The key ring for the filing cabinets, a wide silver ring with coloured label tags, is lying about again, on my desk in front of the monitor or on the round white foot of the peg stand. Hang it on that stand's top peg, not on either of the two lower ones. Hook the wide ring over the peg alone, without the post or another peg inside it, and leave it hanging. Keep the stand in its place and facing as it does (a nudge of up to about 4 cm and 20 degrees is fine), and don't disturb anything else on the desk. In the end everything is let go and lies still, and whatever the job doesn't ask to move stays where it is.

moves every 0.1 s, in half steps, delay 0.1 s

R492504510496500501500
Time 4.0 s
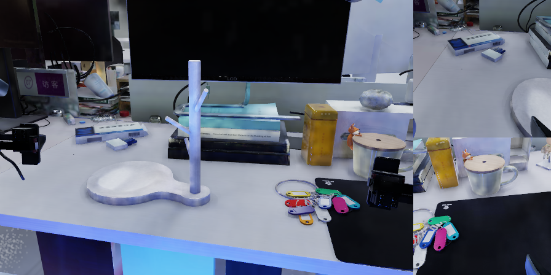C519 R573552352521526594597509476088 L422548387514521597599498486088

R484508518490500500500
R470508538484502502487
R462502552482504502487
R471492545490504502493
R472492547491504504489
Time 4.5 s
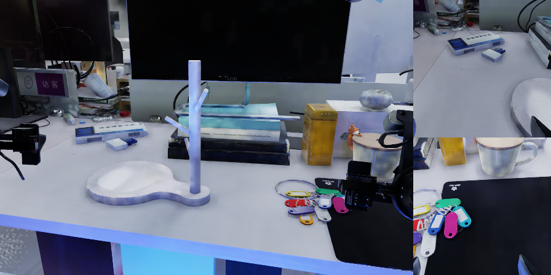C519 R566557358519541589597505477076 L422548387514521597599498486088

R462504552483504506489
R460506550483502506493
R462508550483504506488
R459512554479504505489
R461512546479502505494
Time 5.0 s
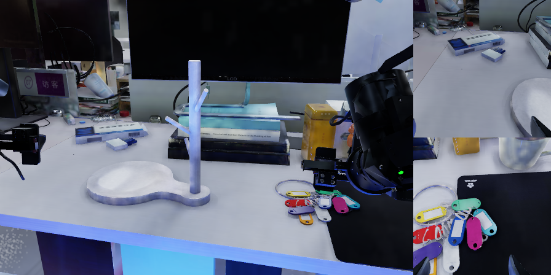C519 R557559370519556581597503476059 L422548387514521597599498486088

R463516543477502505489
R457520547474502504489
R460520542476500503493
R458520540477500505489
R456522543473500506490
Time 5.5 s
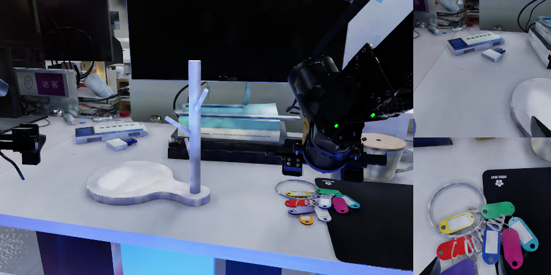C519 R547563382517570569597501475043 L422548387514521597599498486088

R457520538475500506494
R466518530479500505489
R471516525480500502490
R474514522482498504494
R479512515486498503500
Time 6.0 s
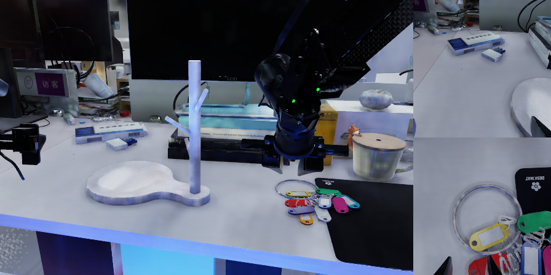C519 R539567391515581557597500475027 L422548387514521597599498486088

R484510510488500503500
R488506509490500502500
R487504507492500502500
R487504507492500502500
R487506507492500502500
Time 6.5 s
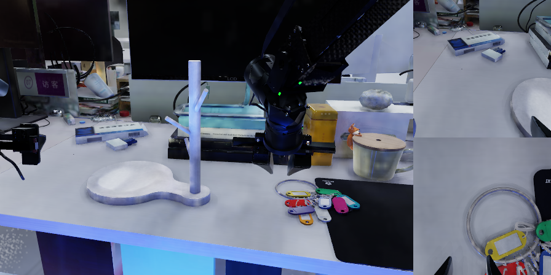C519 R536569395513585551597499476026 L422548387514521597599498486088

R487506507492500502500
R491504504494500501500
R494502499
R497500497
R497500497
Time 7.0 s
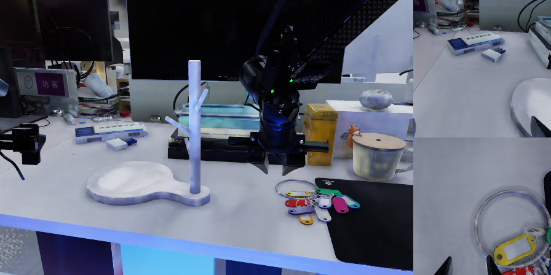C519 R534570396513587548597499476026 L422548387514521597599498486088

hold
hold
hold
hold
hold
R501504504
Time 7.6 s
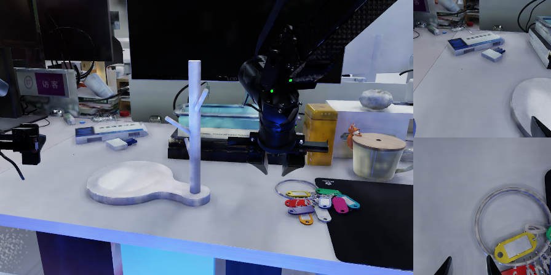C519 R534570396513587547597499476026 L422548387514521597599498486088

R502508508
R504512509
R505512511
R505512513
R505512511
R505512511
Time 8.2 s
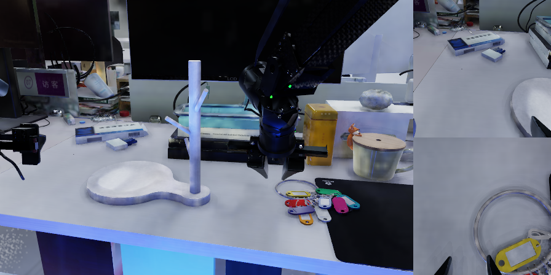C519 R535573397513588547597499475026 L422548387514521597599498486088

R505512511
R505514513
R505512513
R505512511
R503510512
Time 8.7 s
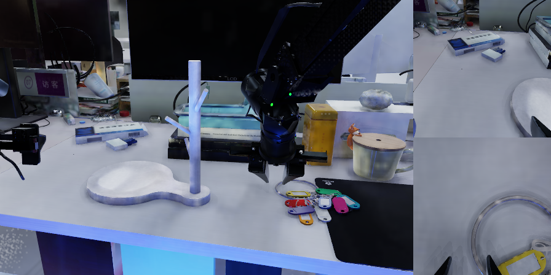C519 R535576399513588547597499475026 L422548387514521597599498486088

R503512512
R505512511
R504510509
R502510508
R501510506
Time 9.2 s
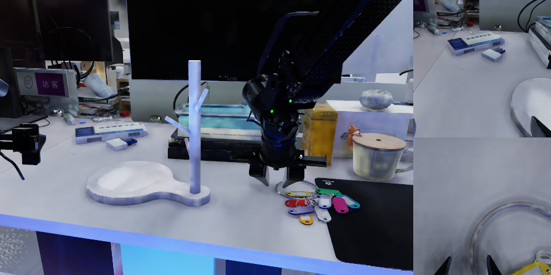C519 R536578401513587547597499475026 L422548387514521597599498486088

R501512504
R502512502
R504514499
R500500500500500500500
R500500500
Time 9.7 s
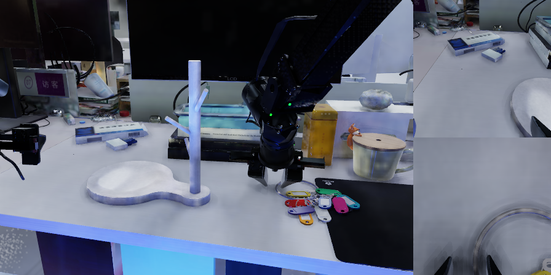C519 R536579402512587549597500475026 L422548387514521597599498486088

hold
hold
hold
R502506500500498498488
R502508500498498498488
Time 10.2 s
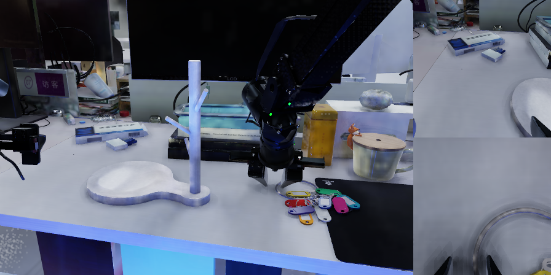C519 R536579402512587548597500475024 L422548387514521597599498486088

R500508498498498498479
R502508498498498498484
R501508496498498498495
R501508496
R501508496
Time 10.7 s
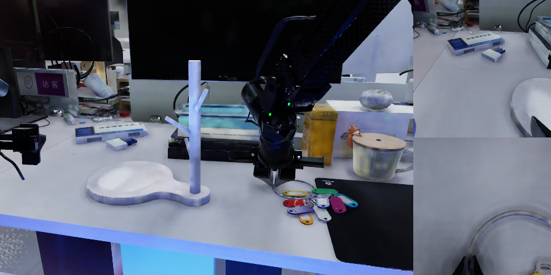C519 R535579403512587549597500475004 L422548387514521597599498486088

R501506496
R501498494500500500497
R500488492502500500497
R498464484508500500497
R497442478515500501497
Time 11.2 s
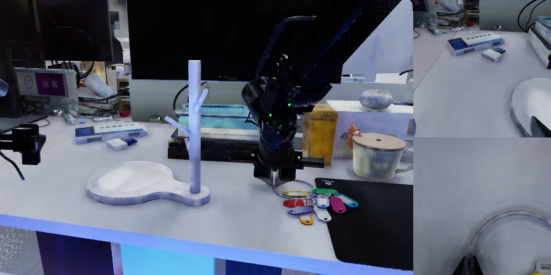C519 R535579401512586549597500476004 L422548387514521597599498486088

R494416475525502501497
R494400473531504501497
R492398465533504503497
R491398461534504505497
R494418473528504504497
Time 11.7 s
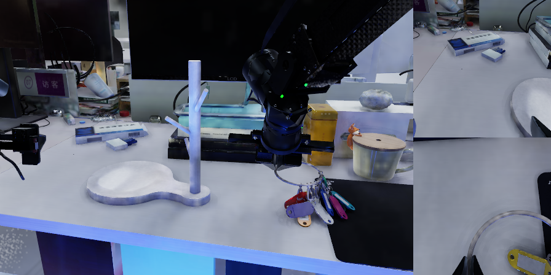C519 R533563391510579560598504478004 L422548387514521597599498486088

R496438484521504503497
R503462497515504501497
R505474503510504500497
R504480507508506500497
R504480507508506500497
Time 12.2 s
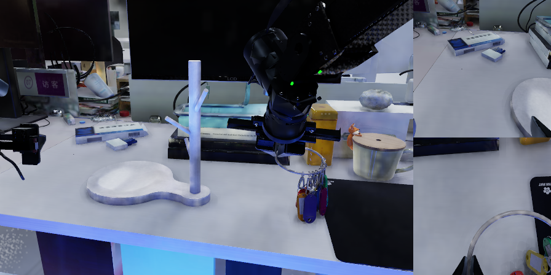C519 R532556387509574567598507479004 L422548387514521597599498486088

R504480507508504500497
R504480509508504500497
R504482507506502501497
R502488508
R499490506
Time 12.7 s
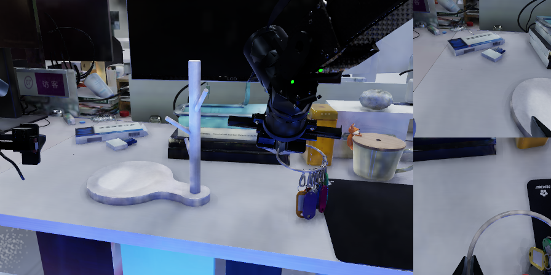C519 R532555387510573568597507478004 L422548387514521597599498486088

R499494504
hold
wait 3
R495492495506500501497
R490486492511500502497
R477470481522498505497
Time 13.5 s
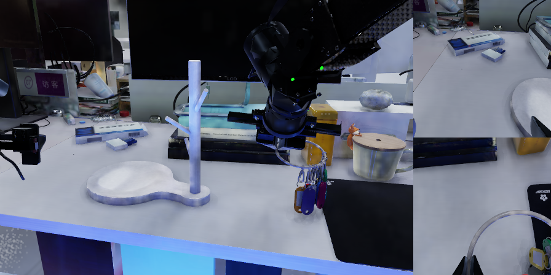C519 R532552388510570571597509478004 L422548387514521597599498486088

R469460472528498508497
R464450467536498512497
R462446468538496514497
R462444468538496516497
R460442470539494518497
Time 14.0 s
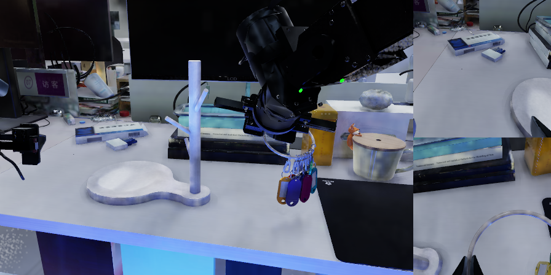C519 R524542381502551586597521485004 L422548387514521597599498486088

R451442474537494520497
R442442478537492520497
R427440486536490523497
R420440491535488521497
R416442492533488521497
